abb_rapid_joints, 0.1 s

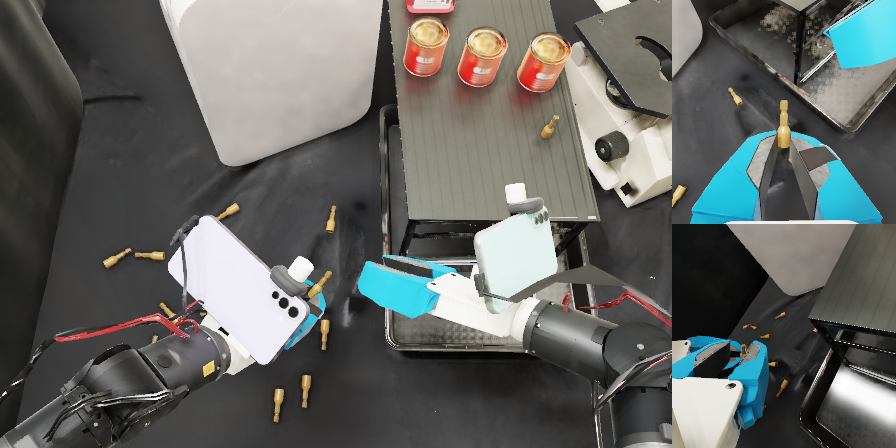R joints -10 63 -39 66 61 82, 285 -81 200, 49 71 -50, 41 -70 -58, 26. L joints -43 66 -46 1 32 135, 269 1 143, 49 -49 -72, -71 -70 0, 11. Camera 47 -20 886, 40 -1 -92, 1 -100 2
T_ROB_R: MoveAbsJ [-10.5,62.6,-38.8,66.4,61.4,81.6], vmax, fine, tool0;
T_ROB_R: g_MoveTo 26.1;
T_ROB_L: MoveAbsJ [-43.1,65.6,-45.9,1.5,31.7,134.5], vmax, fine, tool0;
T_ROB_L: g_MoveTo 10.8;

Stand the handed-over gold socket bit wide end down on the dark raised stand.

T_ROB_R: MoveAbsJ [-9.7,64.0,-37.8,68.7,62.0,80.5], vmax, fine, tool0;
T_ROB_R: g_MoveTo 27.3;
T_ROB_L: MoveAbsJ [-42.8,64.2,-44.5,1.0,27.0,137.0], vmax, fine, tool0;
T_ROB_L: g_MoveTo 0.0;
